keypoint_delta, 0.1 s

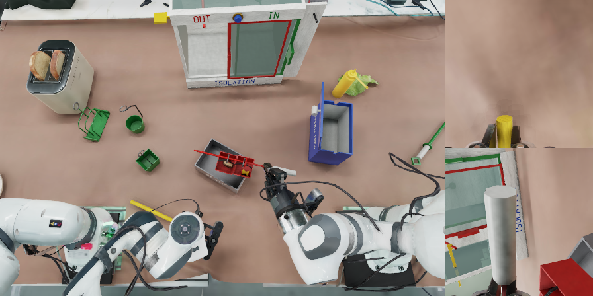R 130 820 220, -28 37 89, -14 90 -41, 6. L -123 1000 38, -7 100 3, -40 0 -92, 14. Camera 1037, -1 94 33, 100 1 0

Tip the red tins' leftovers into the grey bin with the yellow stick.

R473509497497513495499501498 L490482498498500514487500489
